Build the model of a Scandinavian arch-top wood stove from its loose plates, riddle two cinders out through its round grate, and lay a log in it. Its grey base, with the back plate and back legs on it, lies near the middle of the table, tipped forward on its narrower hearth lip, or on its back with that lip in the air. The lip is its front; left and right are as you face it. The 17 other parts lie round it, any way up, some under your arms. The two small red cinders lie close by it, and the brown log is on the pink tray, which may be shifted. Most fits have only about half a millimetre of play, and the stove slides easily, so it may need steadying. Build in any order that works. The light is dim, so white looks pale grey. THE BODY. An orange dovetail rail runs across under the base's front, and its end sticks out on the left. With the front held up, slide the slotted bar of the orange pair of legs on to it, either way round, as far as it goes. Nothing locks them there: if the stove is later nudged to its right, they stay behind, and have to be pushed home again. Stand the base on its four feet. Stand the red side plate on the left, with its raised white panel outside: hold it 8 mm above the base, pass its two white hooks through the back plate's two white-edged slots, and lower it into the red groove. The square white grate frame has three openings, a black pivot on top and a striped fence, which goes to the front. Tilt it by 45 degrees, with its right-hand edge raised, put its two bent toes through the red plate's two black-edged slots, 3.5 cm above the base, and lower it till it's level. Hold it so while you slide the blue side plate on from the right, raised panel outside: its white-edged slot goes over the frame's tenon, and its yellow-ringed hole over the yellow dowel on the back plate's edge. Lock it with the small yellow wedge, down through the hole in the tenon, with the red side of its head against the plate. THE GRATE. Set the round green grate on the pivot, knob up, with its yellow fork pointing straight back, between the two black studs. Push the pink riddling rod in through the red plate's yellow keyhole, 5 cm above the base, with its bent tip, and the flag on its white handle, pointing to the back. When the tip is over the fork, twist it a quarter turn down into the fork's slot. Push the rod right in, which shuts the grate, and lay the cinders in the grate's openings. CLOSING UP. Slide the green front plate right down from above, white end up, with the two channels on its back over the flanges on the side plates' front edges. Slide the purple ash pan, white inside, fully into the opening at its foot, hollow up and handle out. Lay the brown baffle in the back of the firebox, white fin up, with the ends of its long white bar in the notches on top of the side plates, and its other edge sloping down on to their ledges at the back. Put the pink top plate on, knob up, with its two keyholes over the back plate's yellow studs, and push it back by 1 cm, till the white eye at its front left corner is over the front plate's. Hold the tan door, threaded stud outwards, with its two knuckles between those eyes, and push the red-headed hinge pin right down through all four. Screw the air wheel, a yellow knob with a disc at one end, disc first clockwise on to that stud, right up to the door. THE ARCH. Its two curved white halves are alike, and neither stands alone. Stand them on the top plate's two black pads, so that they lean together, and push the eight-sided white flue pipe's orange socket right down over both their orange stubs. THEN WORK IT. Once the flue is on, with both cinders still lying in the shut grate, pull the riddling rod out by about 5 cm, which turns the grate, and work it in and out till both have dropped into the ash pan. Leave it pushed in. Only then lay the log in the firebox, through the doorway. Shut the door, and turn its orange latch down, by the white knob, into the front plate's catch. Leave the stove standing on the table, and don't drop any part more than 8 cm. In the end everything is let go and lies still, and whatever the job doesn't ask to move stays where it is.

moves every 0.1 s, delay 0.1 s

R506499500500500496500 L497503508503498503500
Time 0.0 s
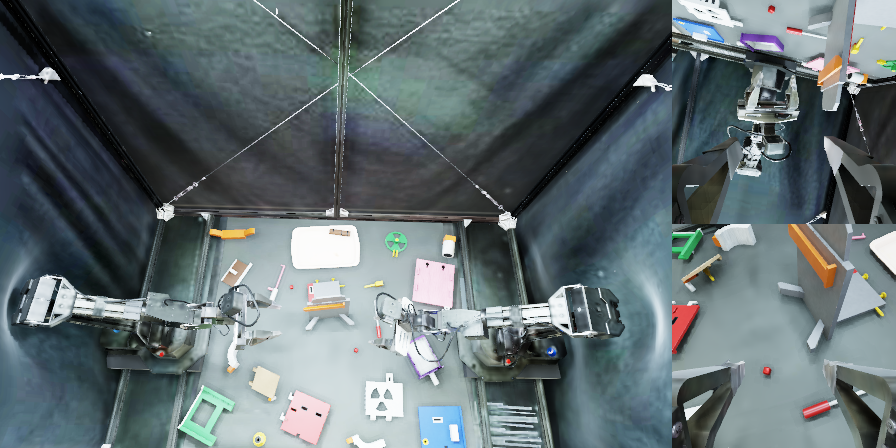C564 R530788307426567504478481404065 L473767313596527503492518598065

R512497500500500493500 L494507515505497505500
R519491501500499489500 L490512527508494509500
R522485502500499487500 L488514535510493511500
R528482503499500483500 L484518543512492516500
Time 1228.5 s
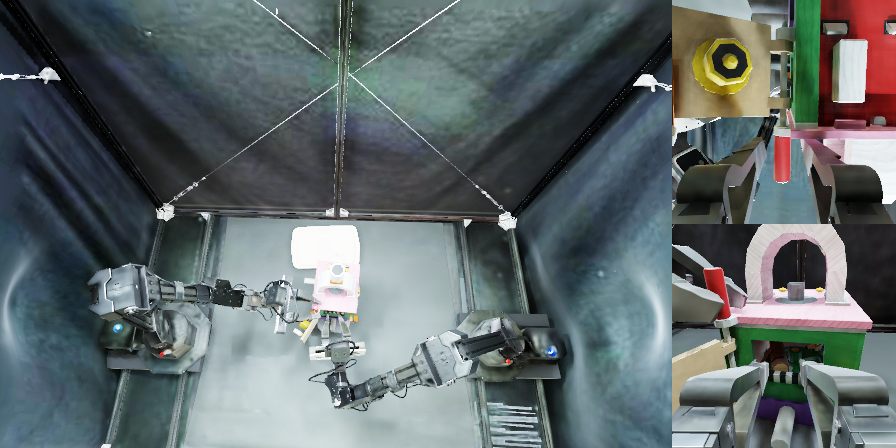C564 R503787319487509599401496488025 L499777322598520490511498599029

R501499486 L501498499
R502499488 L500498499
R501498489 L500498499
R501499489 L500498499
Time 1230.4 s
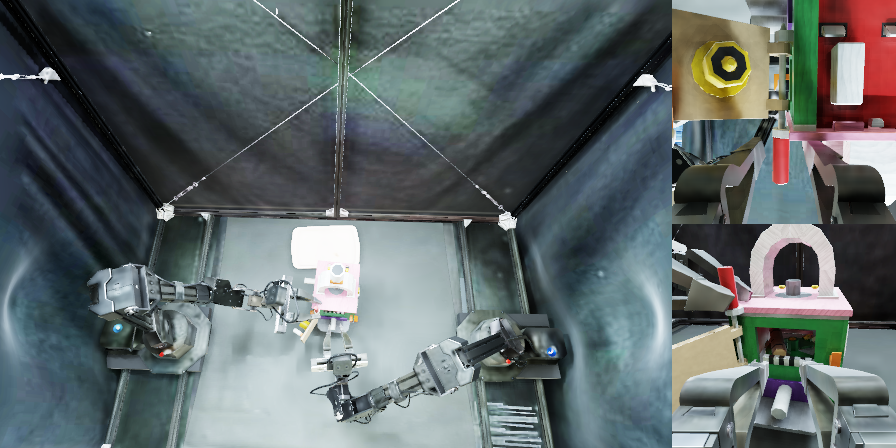C564 R504787313487508599401497487025 L499777322597520490510498599029

L501497498
L501497498
L501497498
R506499497 L495495499
R512497494 L490493499
R518493490500499498500 L483489500
R521487488500499498500 L478487500
R516485492501496491500 L479490498497504503500
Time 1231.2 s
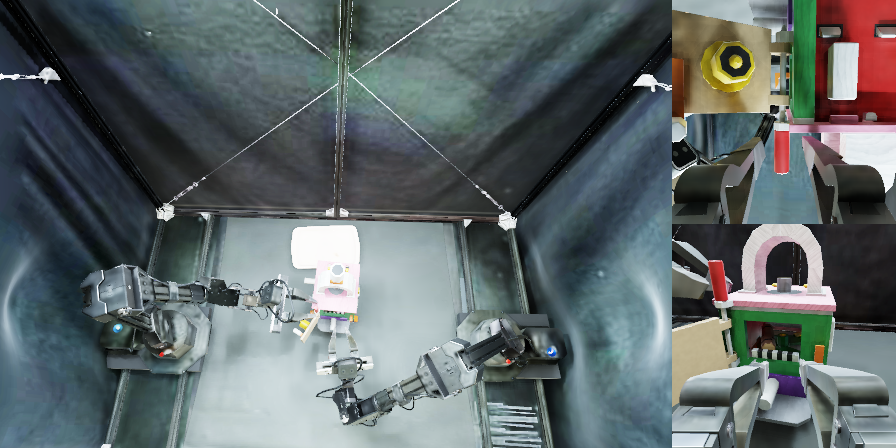C564 R509788311486507599401501486025 L494776323597520490511498599029

R510487496502494484500 L482494496494508507500
R506489499504492479500 L486498495491512511500
R504489500504491478500 L490498494491514513500
R504489499504491479500 L493498494491515514500
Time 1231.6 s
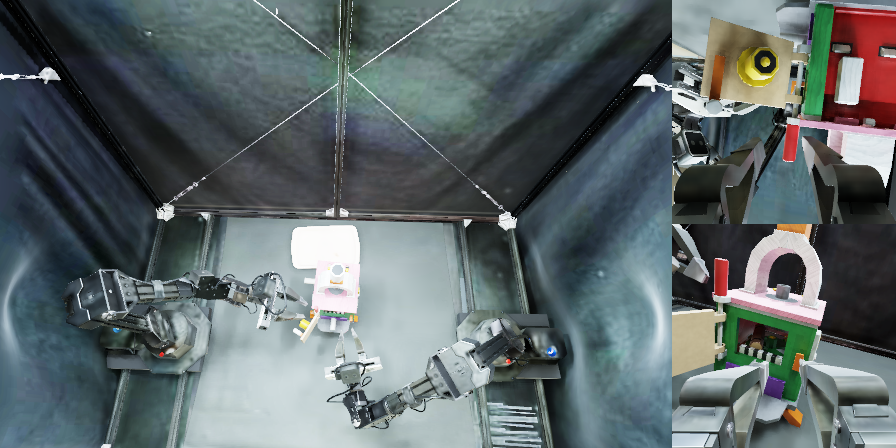C564 R512786309481506598405522480025 L488777321593529478519512597029

R504489500504491479500 L494498492491517514500
R504489500503491479500 L494499492491517514500
R504489500503492479500 L493499492490517514500
R504489500504492479511 L493500492489517514500
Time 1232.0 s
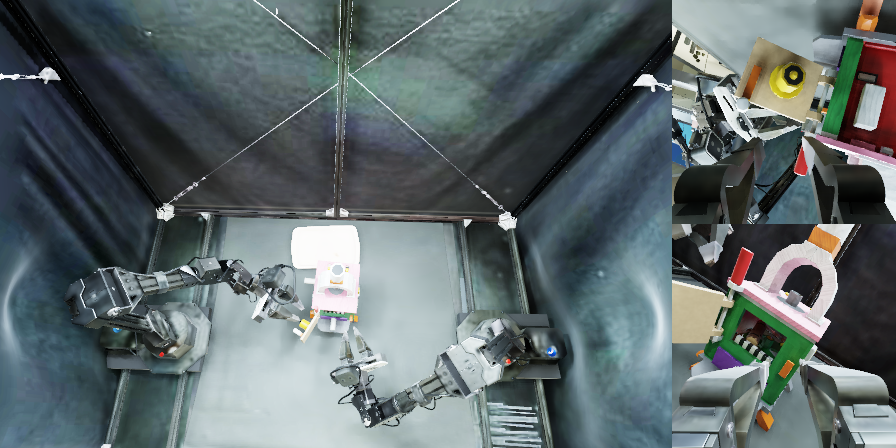C564 R514785309472508596418550472025 L485778317580541457532531589029

R505490500504491478511 L494499493489516514500
R504490499504491478507 L494500493489516515500
R504489500503491479500 L494499494489516515500
R504490500503491479500 L494498494490514512500
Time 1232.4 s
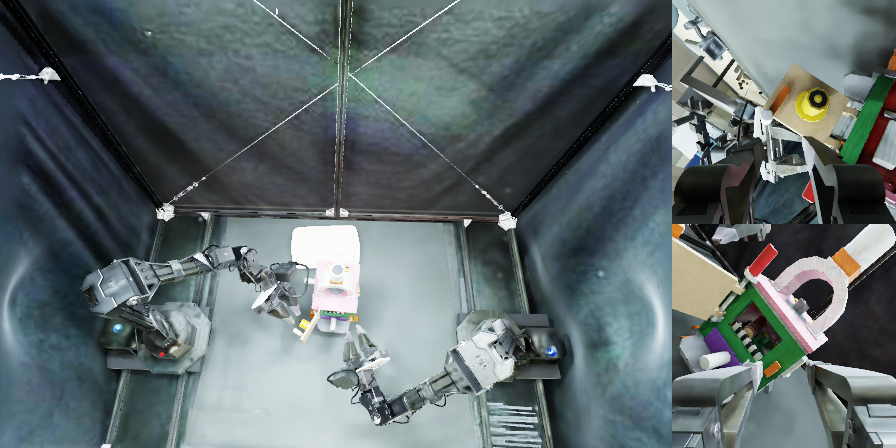C564 R516784309465511593440574469035 L481780314561547436539552576029

R505491500503491479500 L496498496492512509500
R505492500504491478500 L498497497493509507500
R505492500504492478500 L499496498494508506500
R504491500504491479500 L499495498496506504500
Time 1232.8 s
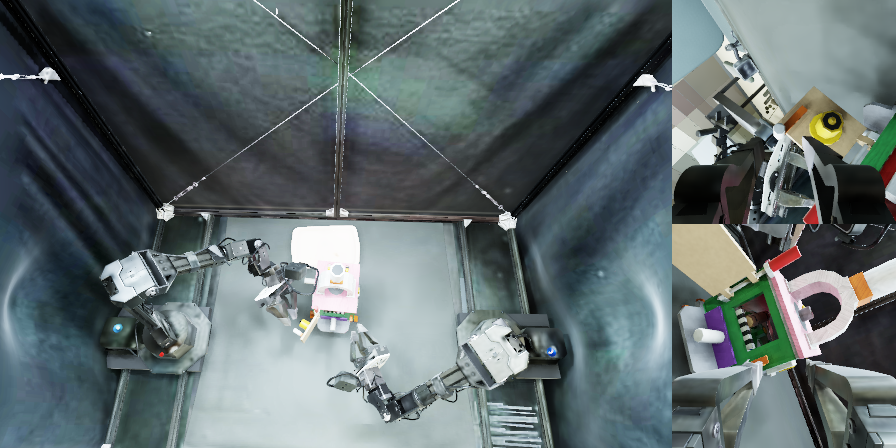C564 R518783309459517590468589468036 L479782312545547424540565564029

R505491500503492479500 L500495499497504502500
R505492500503492479500 L502495499499503500500
R505493499503492478500 L503494500
R505493500503492478500 L504494500
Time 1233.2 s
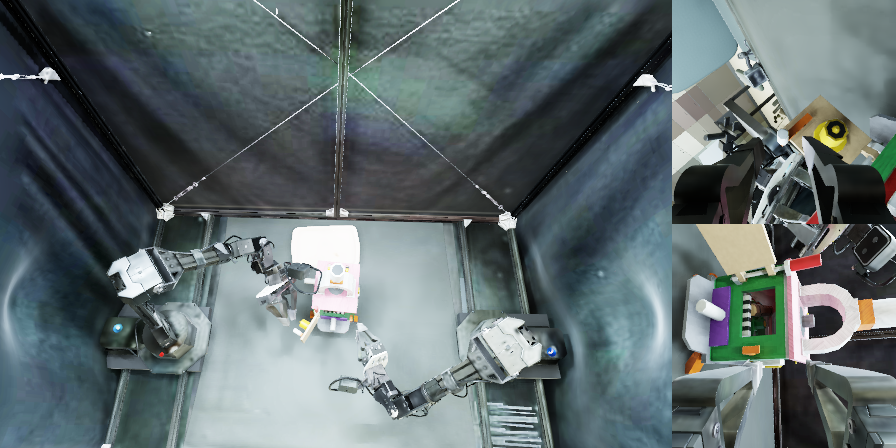C564 R520781309456525586503596473036 L478782311539546420540569560029

R506493500503492478500 L503494500
R506494500503491479500 L504494500
R506494500503492479500 L504494500
R506494500503492478492 L503494499
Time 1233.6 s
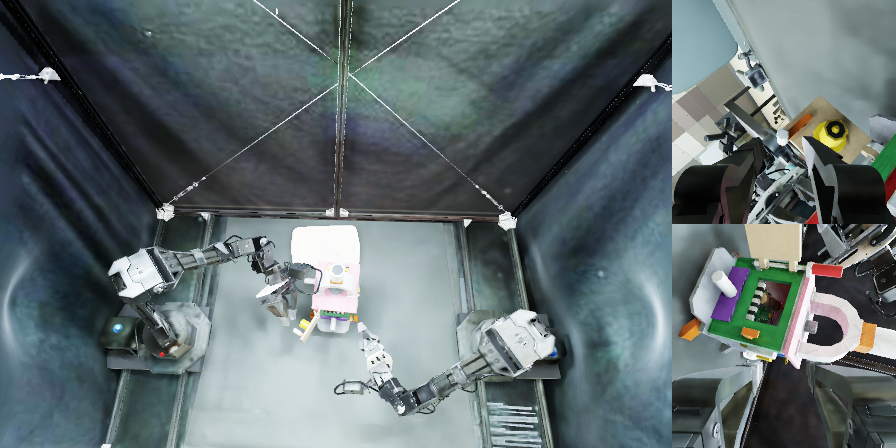C564 R523780309455533583530593480036 L478782311539546420540569560029

R506494500503492478492 L503494500
R505495501502493481495 L503494499
R504496501501495485500 L503494500
R503497502501497488500 L504494500
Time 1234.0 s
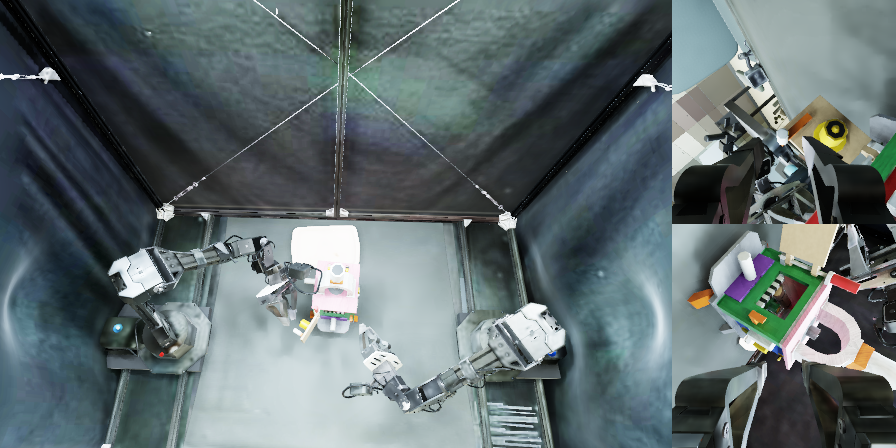C564 R526778308457541580558581490028 L478782311539546420540569560029

R503497502501497490500 L503494500
R501496502500498493500 L504494500
R501496502499499495500 L503494500
R500498502 L503494499
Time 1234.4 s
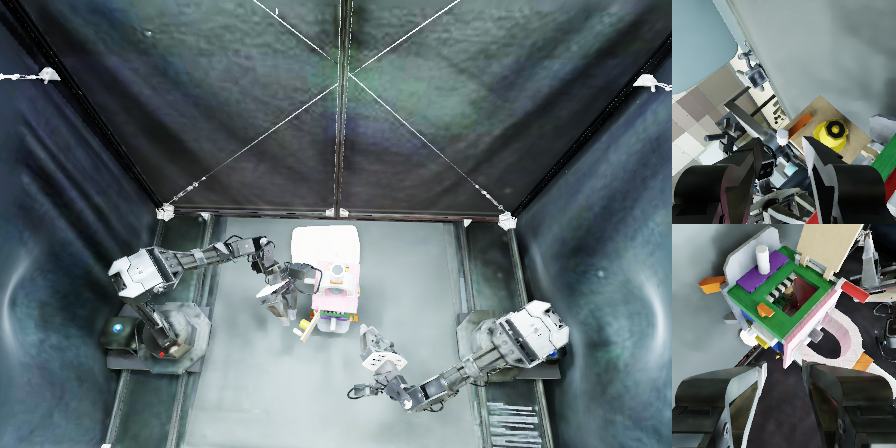C564 R527778308458544580567574495028 L478782311539546420540570560029

R499498502 L504494500
R499498502 L504494500
R498498502 L504494500
R498498502 L503494500
R498498502 L504494500
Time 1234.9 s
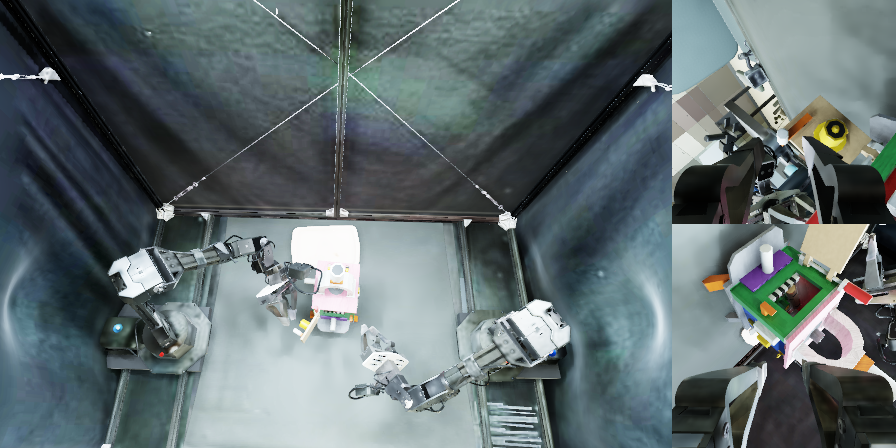C564 R528778308459545579568573494028 L478782311539546420540569560029

R499498502 L503496499
R498497502 L502496499
R498497502 L502496499
R498498501 L502496499
R498498502 L502496499
R498498501 L503495499
R498498502 L502496499
R498498501 L502497499
R498498502 L501497499
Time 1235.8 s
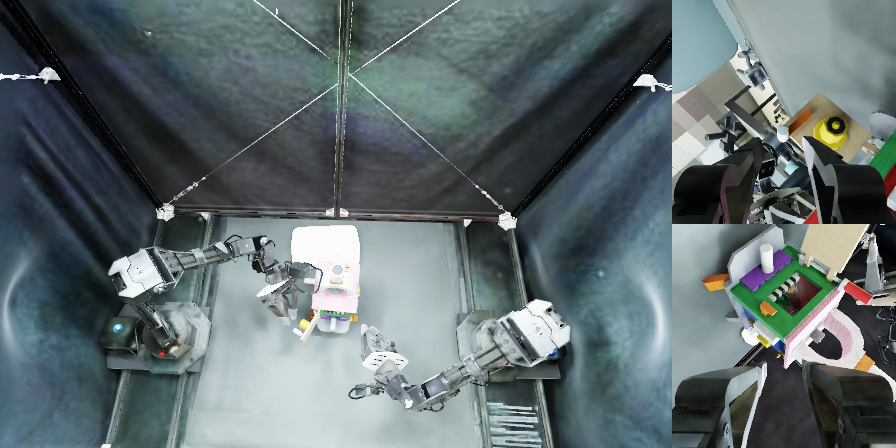C564 R528778308459545579568573494028 L478781312539546420541569560029

R498498501 L501497499
R498498501 L501497499
R498497501 L501498499
R498498500 L501498499
R498497501 L501497499
R498498500 L501497499
R498498501 L501497500
R498498501 L501498499
R498498500 L501498499
R497500499499500500500 L501498499
R497500498 L501497500
R498500499 L501497500
R498500500 L501498499
R498500500 L501497499
R498500500 L501498499
R498500500 L501498499
R498500500 L501497499
L501498499
L501497499
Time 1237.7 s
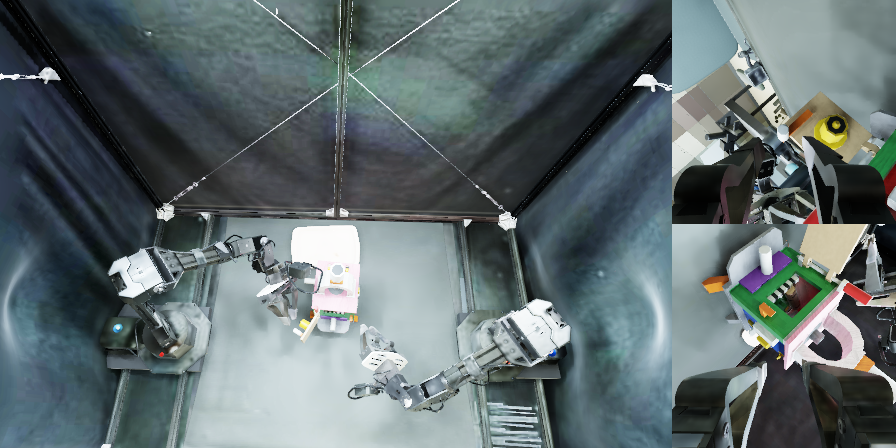C564 R527778308459546579568573493028 L478781312539546420541569560029

L501498499
L501498499
L501497499
L501498499
L501498499
L501497500
L501497499
L501497499
L503502492500500500500
L504506487500500501500
L503506486
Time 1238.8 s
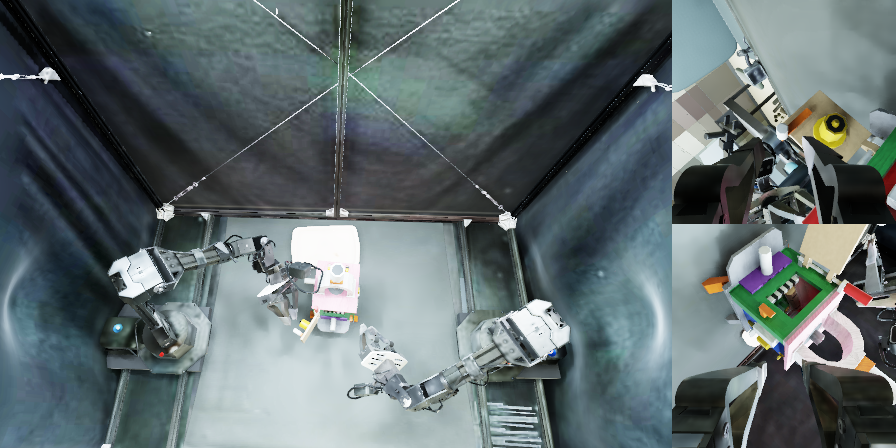C564 R527778308459546579568573493028 L479782311540546421541569560029

L502507486
L502508487500501501500
L501508488
L501508488
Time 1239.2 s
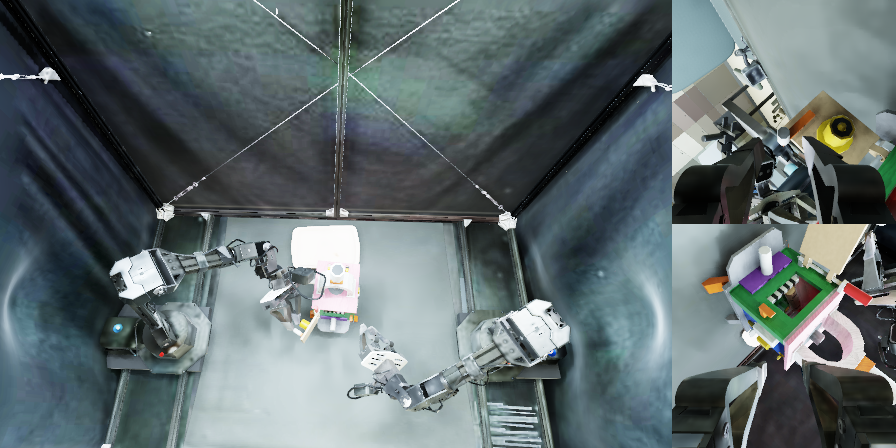C564 R527778308459546579568573493028 L481783308540547421541568561029

L501508489
L500508489
L500507491
L498505493
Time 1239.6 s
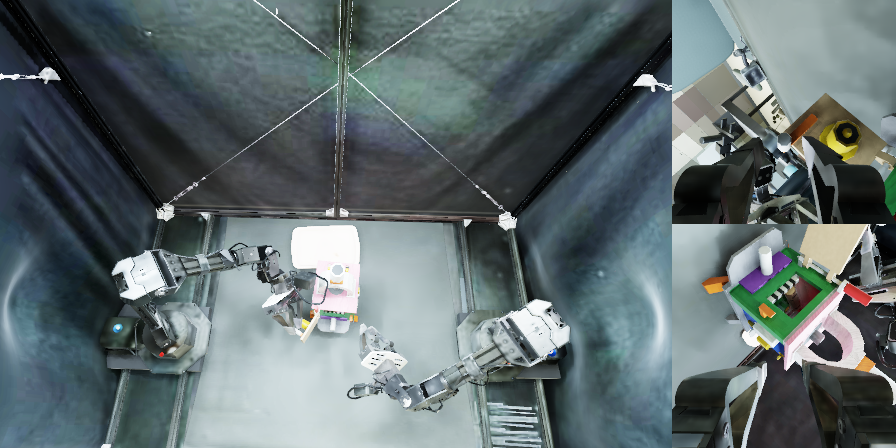C564 R527778308459546579568573493028 L482784306540547421540568561029

L497504495
L499503497
L500501498
L500501497
L500501498
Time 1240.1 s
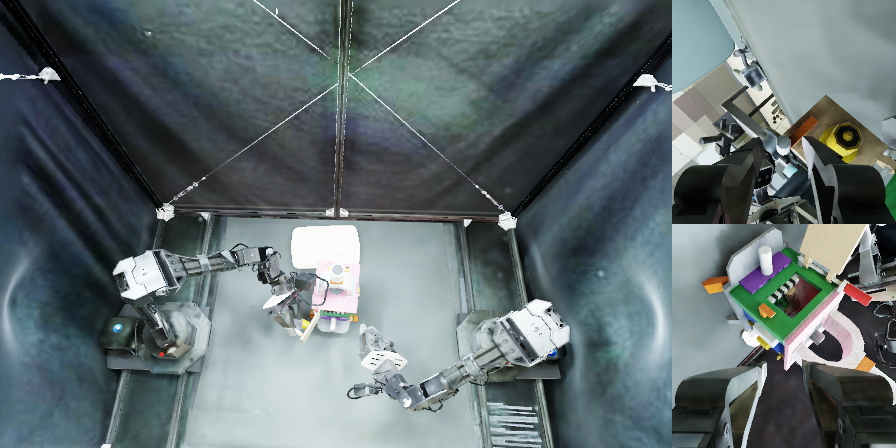C564 R527778308459546579568573493028 L482785305539546421540569560029

L500500498
L500500498
L500501498
L500501498
L500501498
L500500498
L500500498
L500500498
L499501497
L499501497
L499501498
hold
L500500499501501500478
L500501499501501500478
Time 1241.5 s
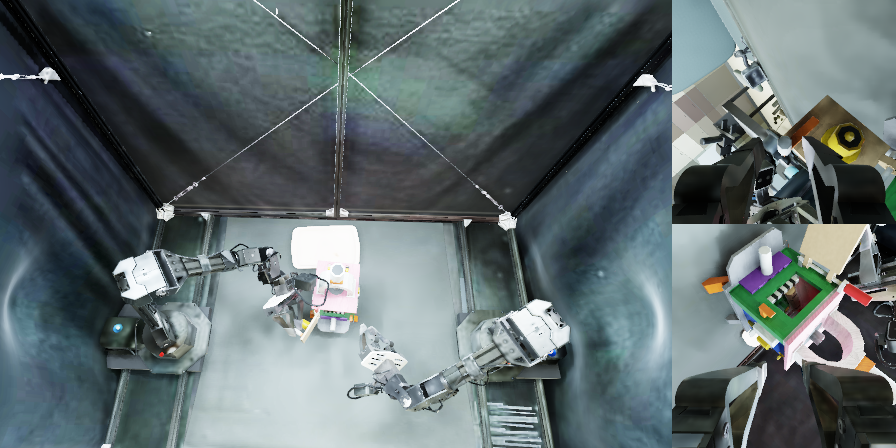C564 R527778308459546579568573493028 L482785305539547421541569560024

L500501499500501500488
hold
hold
hold
L500500499500500500504
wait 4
L504499496500492500500
L509499494500484500500
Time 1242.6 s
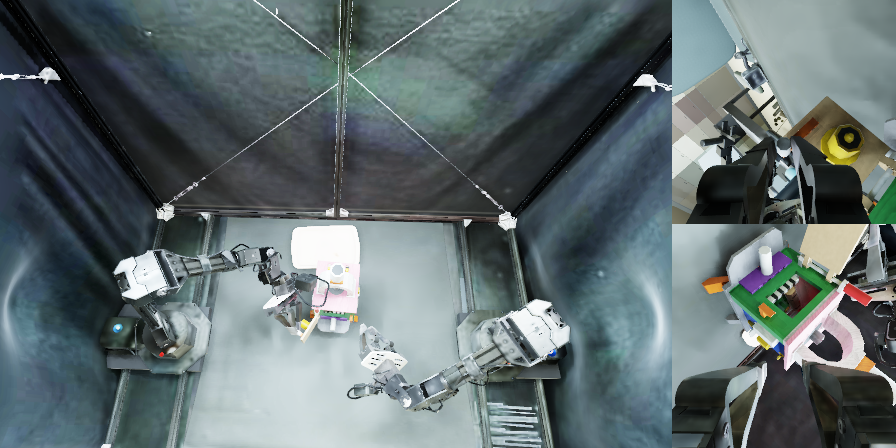C564 R527778308459546579568573493028 L483785305540547421539569561011

L512499493500479500500
L512499492500477499500
L513499494501477499500
L514498494500477499500
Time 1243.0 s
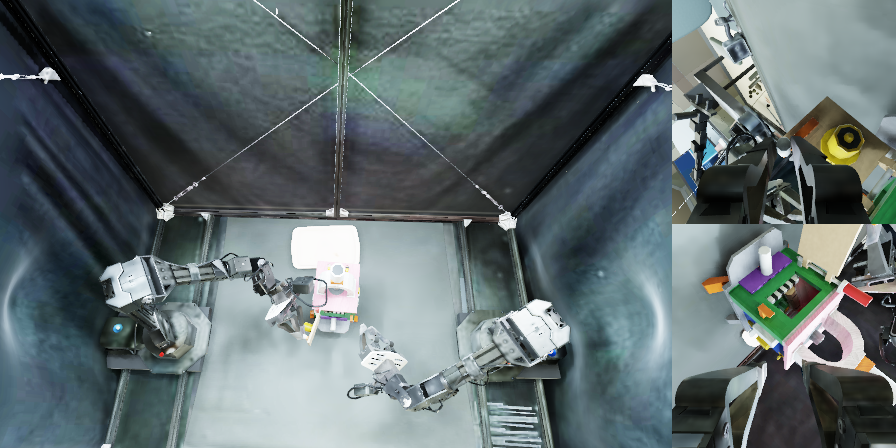C564 R527778308459546579568573493028 L487785302557547432525569568011

L514498496500477499500
L514499497500476500500
L513499498500476500500
L513499499500477500500
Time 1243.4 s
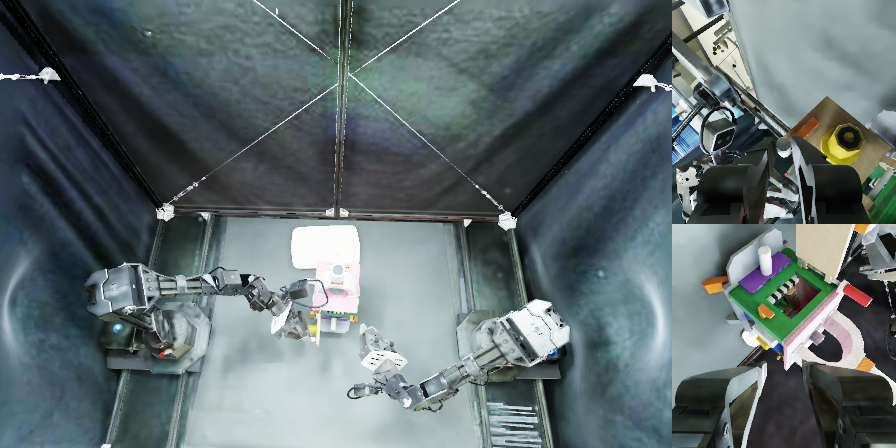C564 R527778308459546579568573493028 L493785301575547454502568573011

L512500500500478500500
L512500501500478500500
L511500501500481500500
L508500502500483500500
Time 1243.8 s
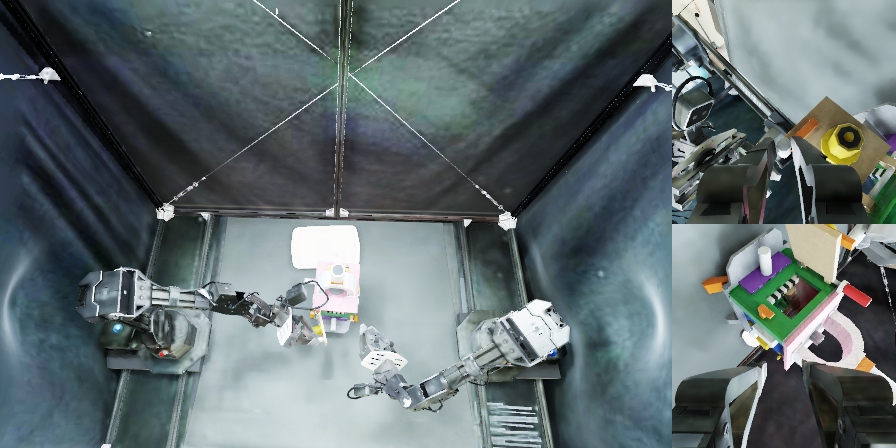C564 R527778308459546579568573493028 L497785301584547472486568572011

L506500502499486500500
L505500503498488501500
L505500504498489500500
L506500503499489500500
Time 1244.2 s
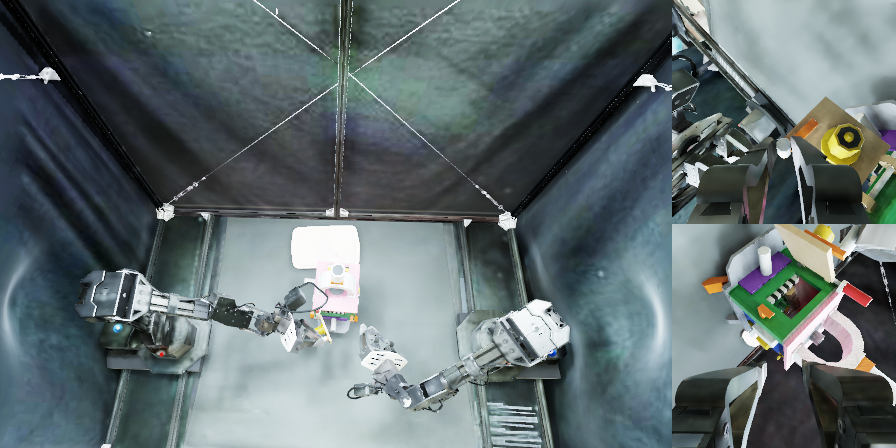C564 R527778308459546579568573493028 L500785301588546488474568569010

L507500503499489500500
L507500503498489500500
L508499504497489500500
L507500504498489500500
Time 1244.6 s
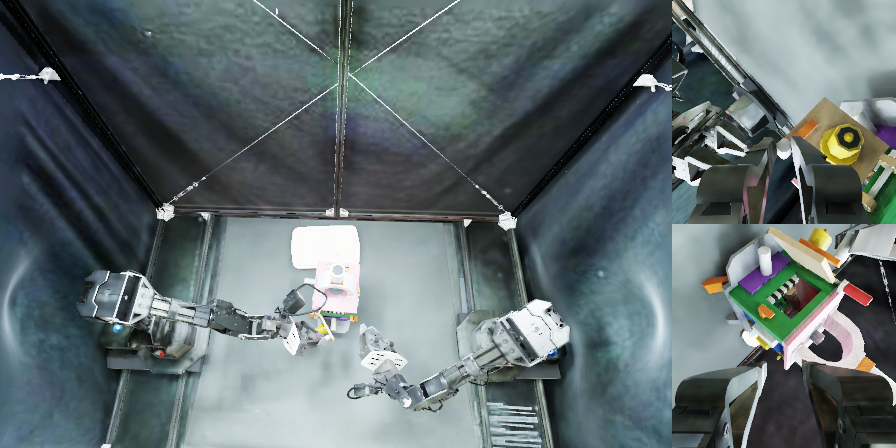C564 R527778308459546579568573493028 L502785302588547498466567565010

L509499505498488500500
L510499506499487499500
L511500507499484499500
L512499508499481499500
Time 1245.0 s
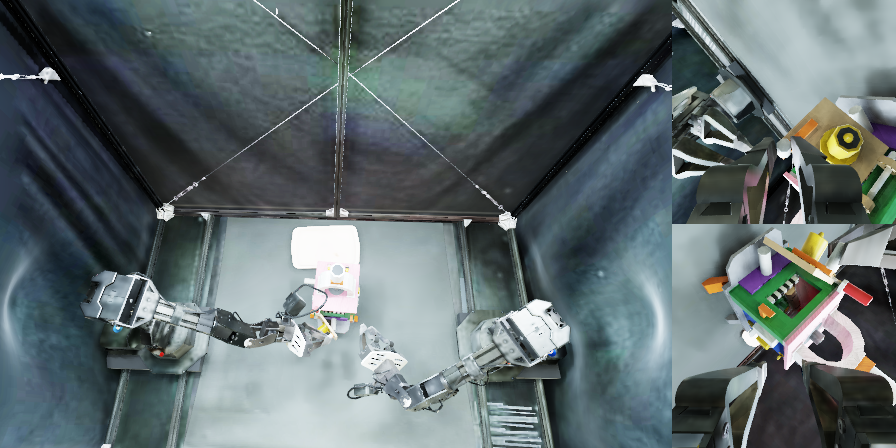C564 R527778308459546579568573493028 L504785303588547511456568559010

L513499510499479499500
L513499511500478499500
L512499513500477500500
L512499513500477500500
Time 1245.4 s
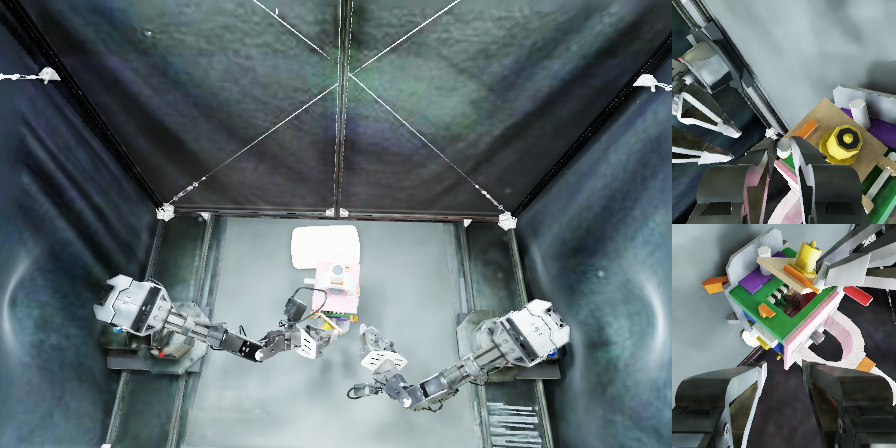C564 R527778308459546579568573493028 L507785306583547530444569547010

L511499515500477500500
L510499516501477500500
L508499516501479500500
L507499514501482500500
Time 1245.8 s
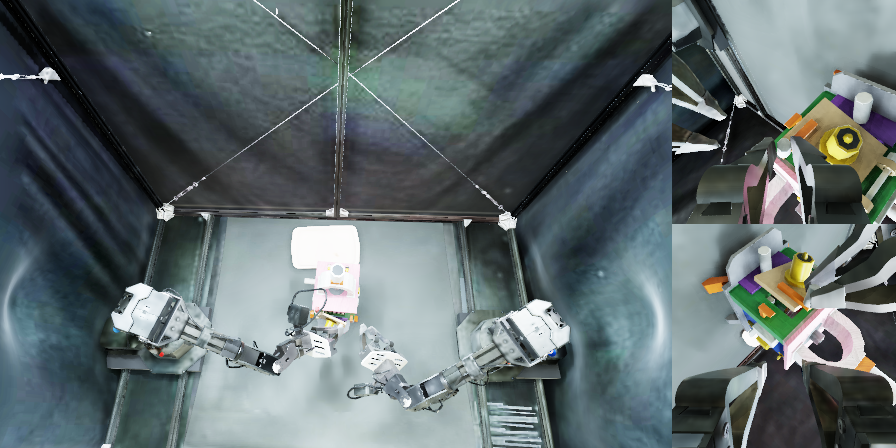C564 R527778308459546579568573493028 L511785311569547554432569527010

L505499512501485500500
L503499509502491500500
L502500508502492500500
L503499509501491500500
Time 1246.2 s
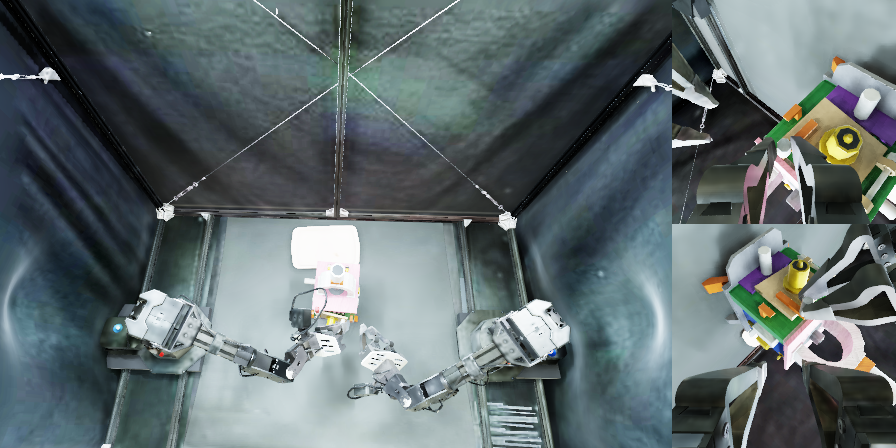C564 R527778308459546579568573493028 L512785313561547564429569517010

L503499511501489500500
L503499511501490500500
L502499508501493500500
L501499507501497500500
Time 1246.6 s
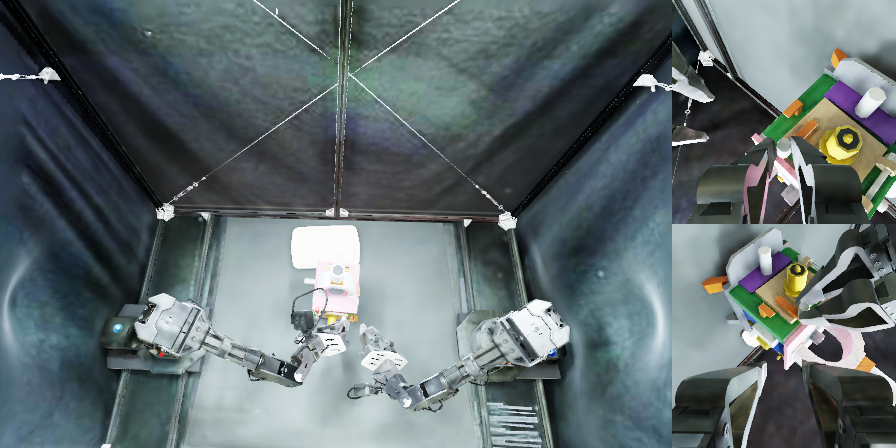C564 R527778308459546579568573493028 L513785315553547570428568509010

L501499505
L501499504
L501499505
L501499504
L501499504
L501499505
L501499505
L500499504
L500499504
L501499503
L500499504
L500499504
L500499504
L500499504
L501499503501500500515
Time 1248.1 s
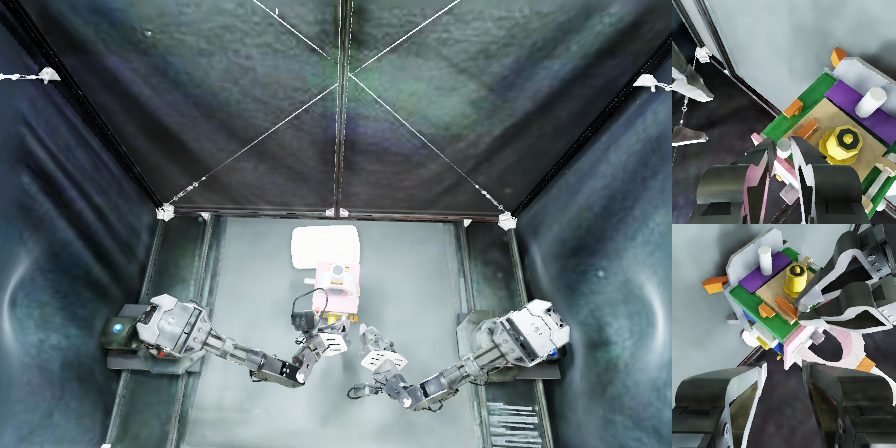C564 R527778308459546579568573493028 L513785315553547570428568509010

L500499503501500500515
L500500503501500500510
L501498503
L501498502
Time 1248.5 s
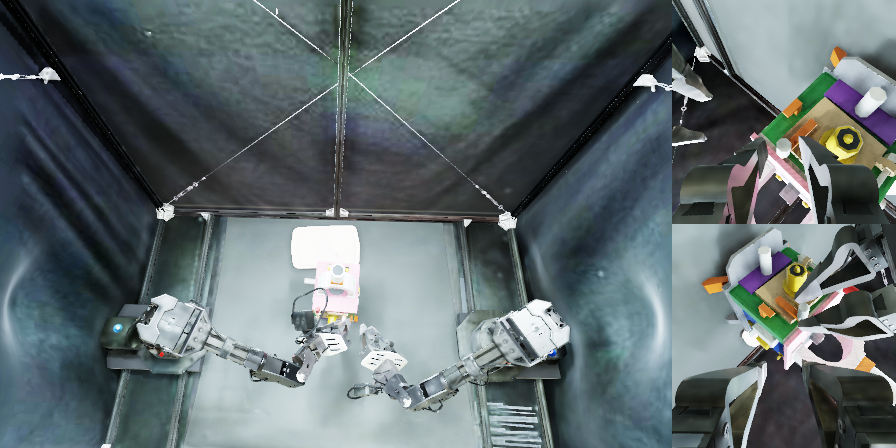C564 R527778308459546579568573493028 L513785315553547571428568509024

L501498502
L500499502
L500499502
L501499502
L500499502
L500499502
hold
L501499502
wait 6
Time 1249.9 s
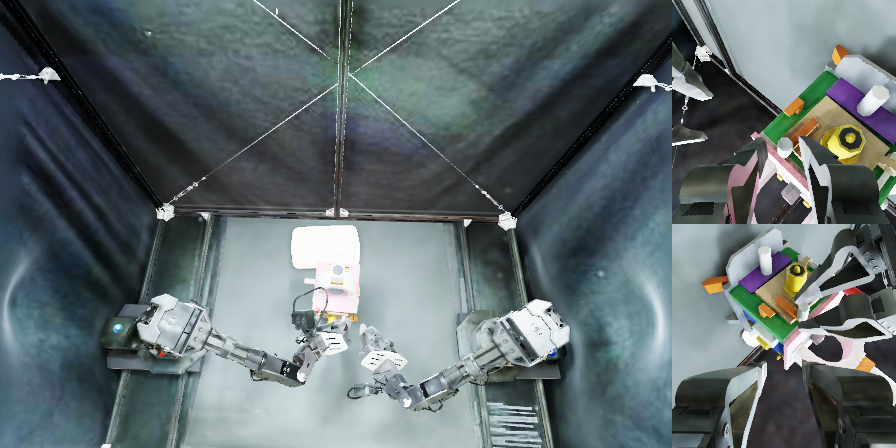C564 R527778308459546579568573493028 L513785316553546571428568509024

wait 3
L497497495
L493495491
L490490485
L487485479
L488462480
L491442486
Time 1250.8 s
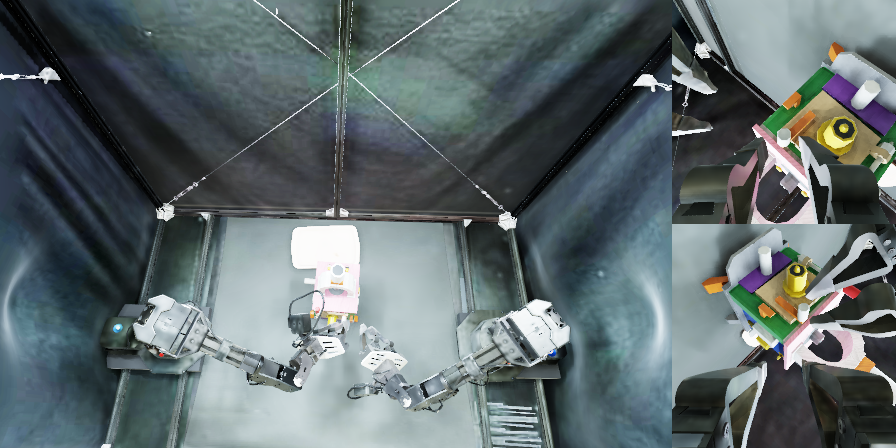C564 R527778308459546579568573493028 L509781312552547572426567510024

L489436496500502498500
L485442503501503498500
L487461503506510499500
L490478502511517500500
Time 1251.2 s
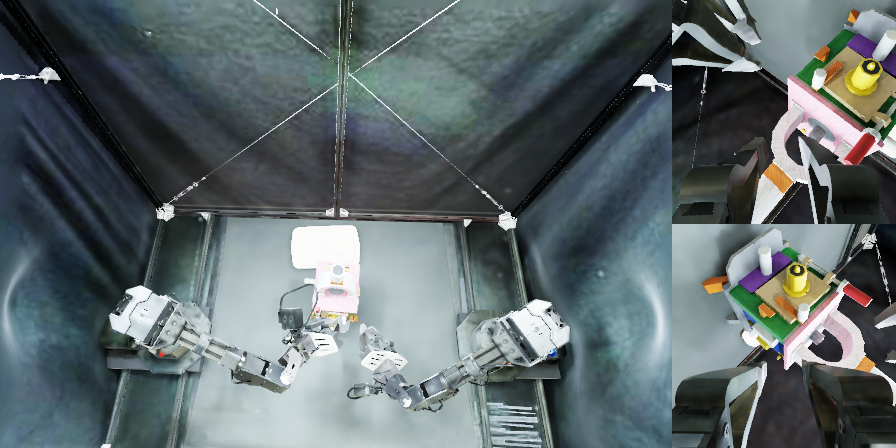C564 R527778308459546579568573493028 L505762313555544571427567515024

L492490500515521501500
L492494500516522502500
L491494501517522502511
L491495502517523502511
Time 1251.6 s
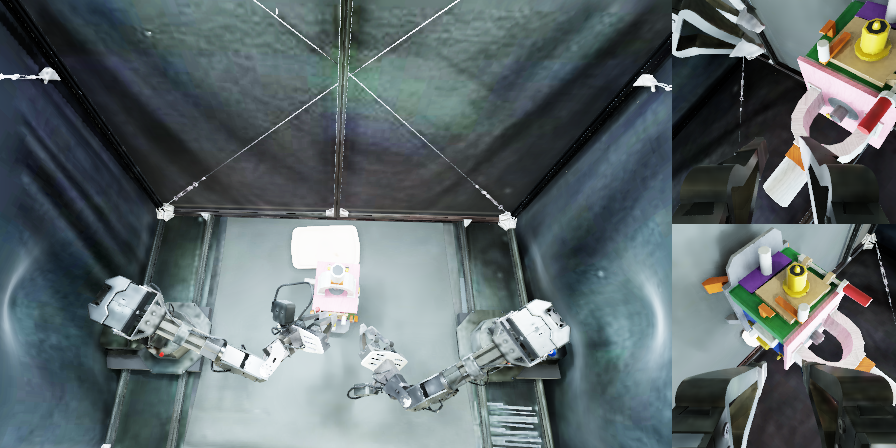C564 R527778308459546579568573493028 L504759314570534563433561541026

L491496505517522502507
L490497506517522502500
R492502500500500499500 L489499505517521502500
R485505500 L488500505517521502500
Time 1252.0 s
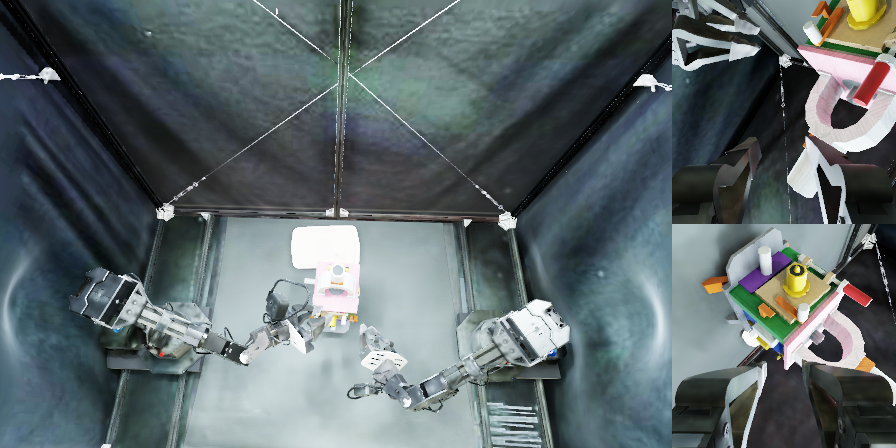C564 R527778308459546579568573493028 L501757317586523546449547572035

R474508501501501499500 L489502505516521503500
R467510502502501499500 L489503504516522503500
R472509501 L490504504516520503500
R480506501501501499500 L490505503515519503500
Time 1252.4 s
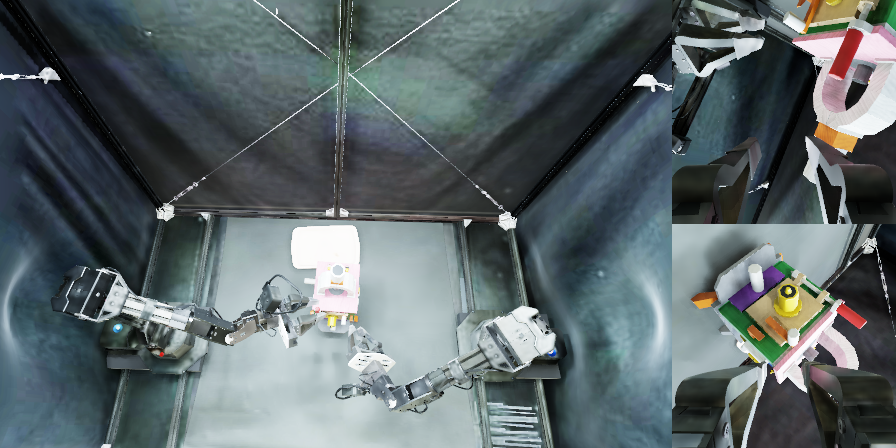C564 R519781308460545580569572494028 L498755319594518529467533588035

R489502501 L492506502514517503500
R495500500 L492507503513515503500
R498499501 L492509502512514503500
L492508502511513502500
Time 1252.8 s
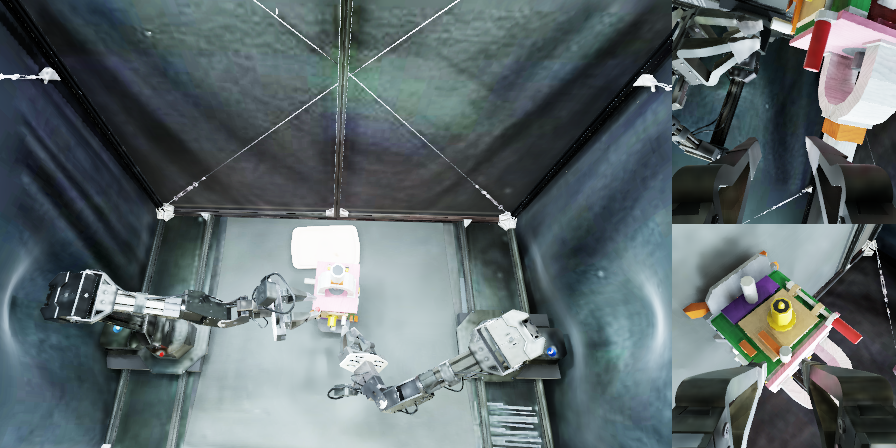C564 R515782308461545580570571494028 L496756320598516512485518597035

L493509502511513502500
L494508501511513502500
L494511502511513502492
L493514501511513502492
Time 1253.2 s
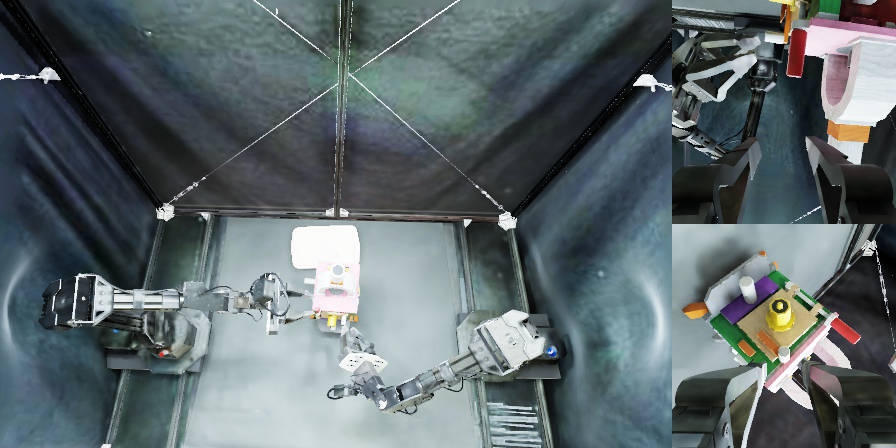C564 R515782308461545580570571494028 L494757321599517498501505600034

L492524503506509501495
L492533503501504501500
L495536502
L497535500
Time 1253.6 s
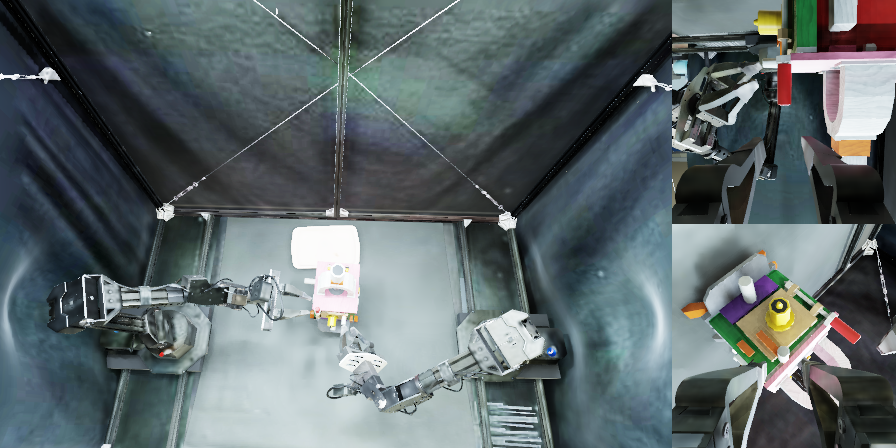C564 R515782308461545580570571493028 L492766321598518490511495599028

L499529501497499501500
L499524502497499501500
L499515502497499501500
L499508502
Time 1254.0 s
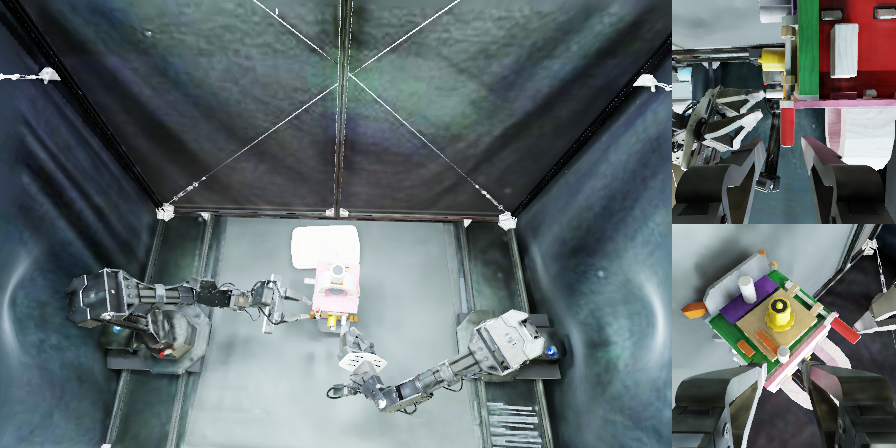C564 R515782308461545580570571493028 L492773321598518489512496599028

L499505502
L499504502
L499504501
L499504501
L499504501
L499505501
L499505501
L499504501
L499504502
L499504501
L499504501
L499504502
L499504501
R497503505499499500500 L507503500498499500500
R494506509498499499500 L513503499
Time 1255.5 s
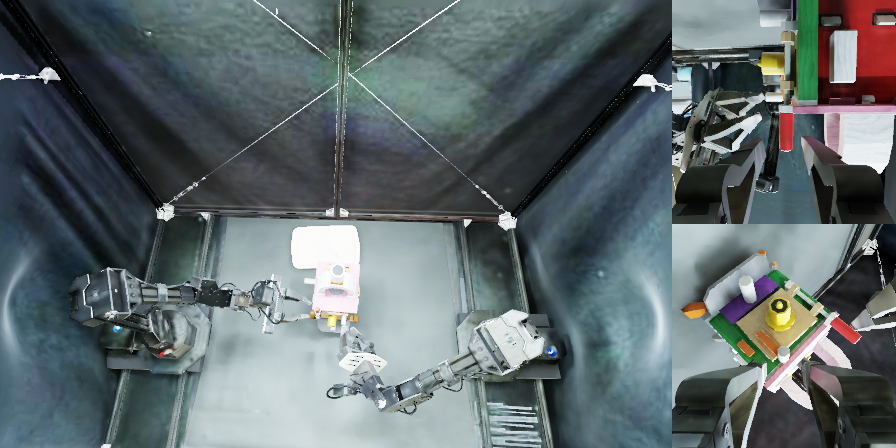C564 R515782308461545580570571493028 L492774322598519489512497599028

R495505509 L514500499499500499500
R496505509499500499500 L514500497
R496505508499499499500 L514500498
R496505506 L512500497
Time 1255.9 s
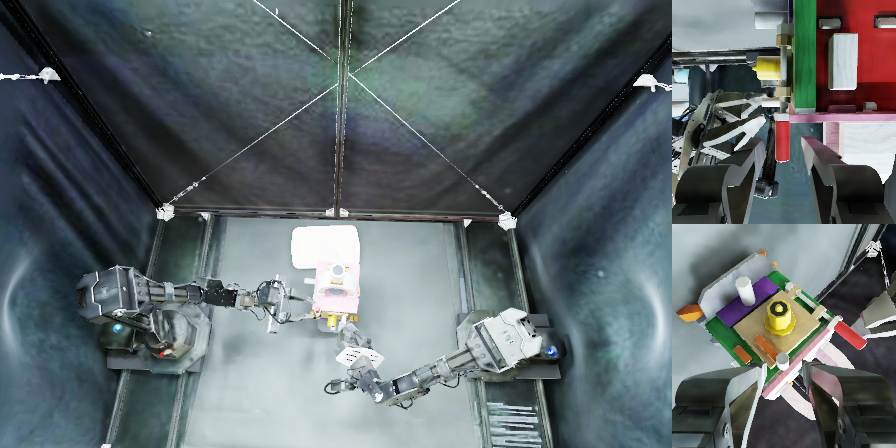C564 R513784312461547579570571492028 L496775322598519489511496599028

R497504507 L511499497
R497504506 L511500498
R497505506 L511500498
R499504504 L508500498
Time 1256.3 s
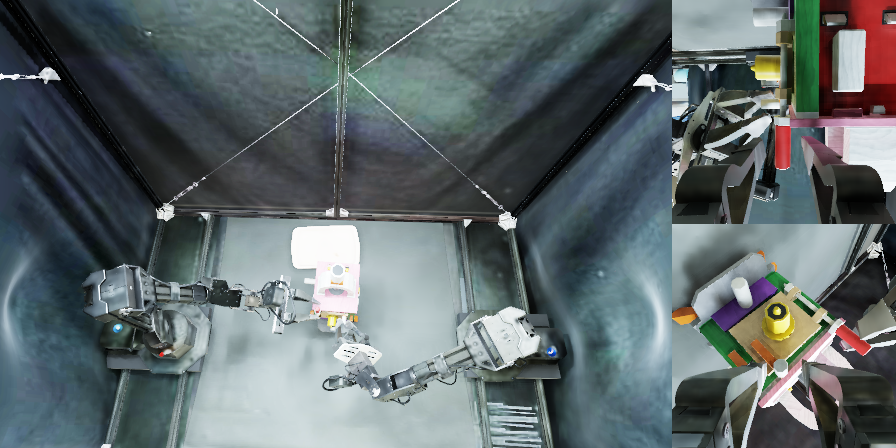C564 R512785314461548579570571492028 L498775322598519489512496599028

R500502502 L505499498
L502500499
L500503500498499500500
L500503500
